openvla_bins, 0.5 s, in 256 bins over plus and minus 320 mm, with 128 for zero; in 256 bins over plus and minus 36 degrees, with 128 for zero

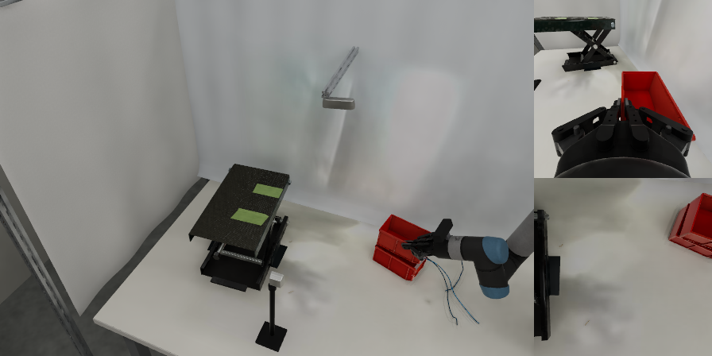R 483 229 1389, -64 7 76, 63 -51 58, 6. Camera 1218, -1 -78 -63

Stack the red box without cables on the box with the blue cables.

128 130 129 128 128 128 1
